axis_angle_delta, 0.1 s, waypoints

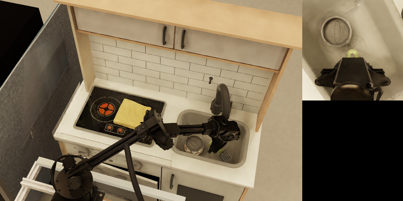R 326 -328 -19, 11 20 -97, 88 -47 1, 23. Camera -333 -337 1066, 56 20 -80, 34 -94 0

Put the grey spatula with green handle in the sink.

position: 0.1 -0.2 -3.3; rotation: -0.77 0.64 -0.04 0.6; gripper: 0.0
